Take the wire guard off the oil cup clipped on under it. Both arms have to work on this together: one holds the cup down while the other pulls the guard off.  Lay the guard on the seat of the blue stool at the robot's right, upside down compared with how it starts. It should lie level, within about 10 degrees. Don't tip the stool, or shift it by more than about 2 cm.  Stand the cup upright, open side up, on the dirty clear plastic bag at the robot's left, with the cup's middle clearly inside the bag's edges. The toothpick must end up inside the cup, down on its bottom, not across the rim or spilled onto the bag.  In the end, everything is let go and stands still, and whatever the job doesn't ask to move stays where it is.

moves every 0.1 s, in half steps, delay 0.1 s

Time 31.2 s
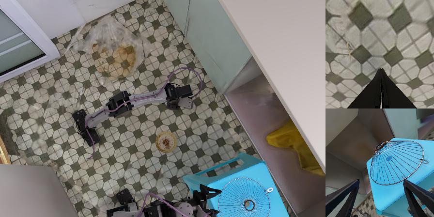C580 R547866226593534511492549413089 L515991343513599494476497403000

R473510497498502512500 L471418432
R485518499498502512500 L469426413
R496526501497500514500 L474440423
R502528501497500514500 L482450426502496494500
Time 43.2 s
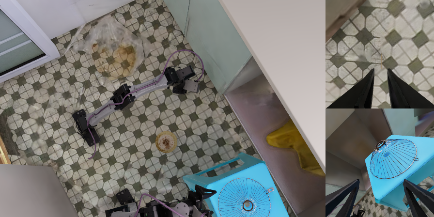C580 R543866226592539510490548413089 L526987361530595491476499403026

L504554501
L508544503
L504544501
L500546500
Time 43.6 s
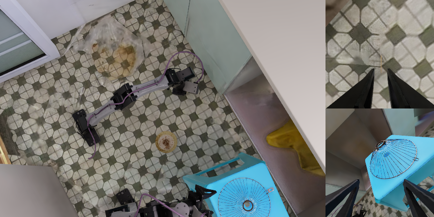C580 R543866226592539510490548413089 L526993361530595491475499403026

L498548499
L498550499
L496550499
L496548499
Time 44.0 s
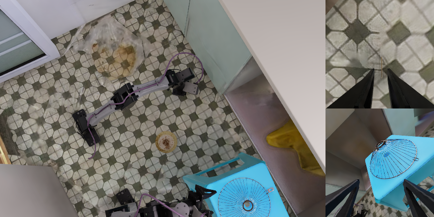C580 R543866226592539510490548413089 L527998362530595491474499403026

L496540499
L498536499
L495538496
L493538495
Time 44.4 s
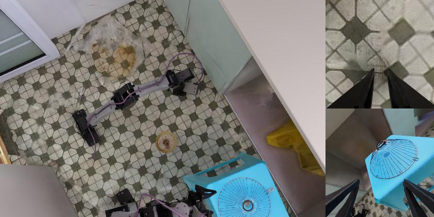C580 R543866226592539510490548413089 L527999362531595491474500403026

L491538495
L489538494
L489528494498502506500
L487518493500502506500
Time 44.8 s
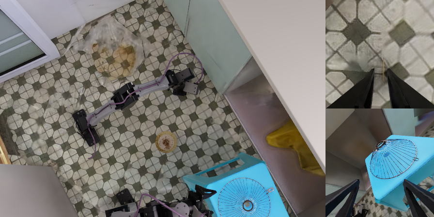C580 R543866226592539510490548413089 L528999362532594491474500403026

L487518493500500506500
L487520493498500506500
L487520493498500506500
L487520493500500506500
L487520493500500506500
L487520493500500506500
L487520493498500506500
L487520493498500506500
L487520493498500506500
L487520493498500506500
L487520493500500506500
L487518493500500506500
L487518493499500508500
L489518496497500508500
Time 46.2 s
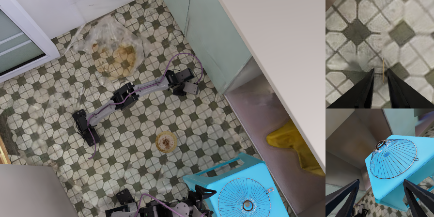C580 R543866226592539510490548413089 L528999362533594491474500403026

L487518495497500508500
L487524495499500508495
L487530493499500508495
L489530496499500508495
L488530498499500508495
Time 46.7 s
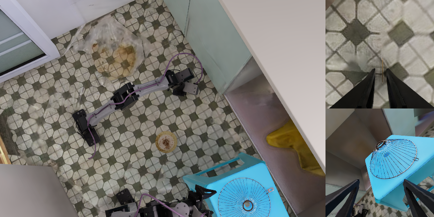C580 R543866226592539510490548413089 L528999362533594490474499403022

L488530498499500508495
L488530498499500508495
L488530498499500508495
L486530497499500508495
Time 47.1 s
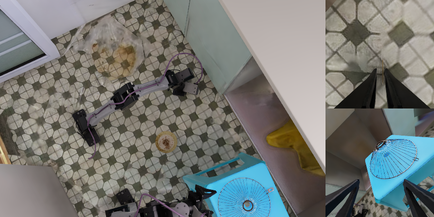C580 R543866226592539510490548413089 L528999362533594490474499403015

L486530497499500508495
L486530497499500508495
L486530497499500508495
L485530495499500510495
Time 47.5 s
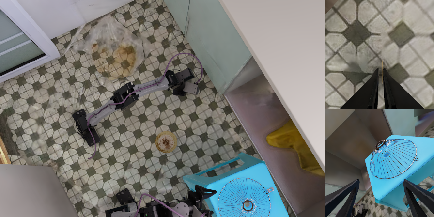C580 R543866226592539510490548413089 L528999362534594491474500403007

L485526495499500510495
L484522492499500510500
L484512492499500510500
L484504492499500510500
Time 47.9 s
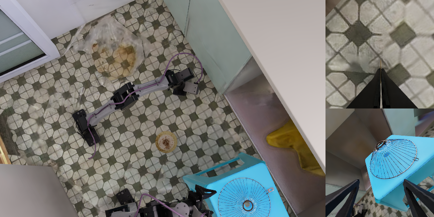C580 R543866226592539510490548413089 L528999363534594491474500403001

L483496494499500510508
L485490495499500510500
L485472495499500510500
L489454496499500508500
L496438499
L504426501
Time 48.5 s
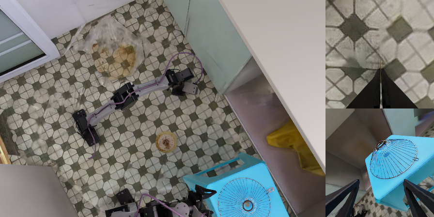C580 R543866226592539510490548413089 L526998362529595489474497403001

L495414465
L485410429
L473412408
L488394401505500493500
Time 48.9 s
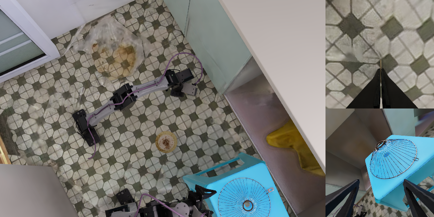C580 R543866226592539510490548413089 L522995357524596488474494404001

L499388413507498486500
L499406423507494486500
L492428427507492487500
L490440425507492487500
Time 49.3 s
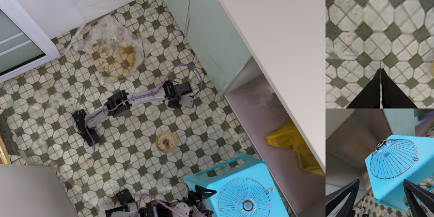C580 R543866226592539510490548413089 L518986341522597488472494404001

L492444421507492487500
L496444420506494483500
L498444421507492481500
L495448424505492480500
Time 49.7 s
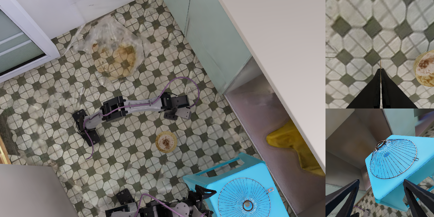C580 R543866226592539510490548413089 L512987326519598488472494404001

L497450425505492480500
L497452425505492480500
L495452424503492480500
L491454423503492480500
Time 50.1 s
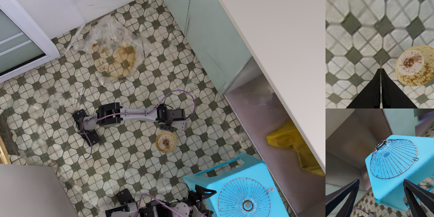C580 R543866226592539510490548413089 L507987313519598490472495404001

L491452429501492479500
L503450450501492479500
L506450460501492479500
L507450467501492479500
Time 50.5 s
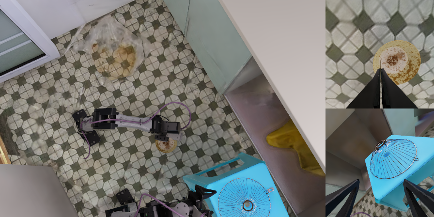C580 R543866226592539510490548413089 L502988301520598490472496404001

L504450470501494479500
L505450468500496481500
L510448472500496481500
L512450479500494481500
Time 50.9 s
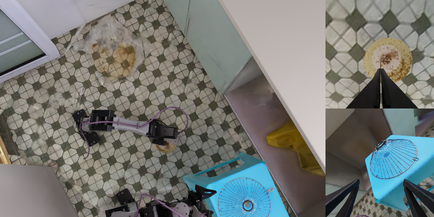C580 R543866226592539510490548413089 L499988297521597490472497404001

L511452481500494481500
L510452482500496483500
L513452481498496482500
L513452481498496482500
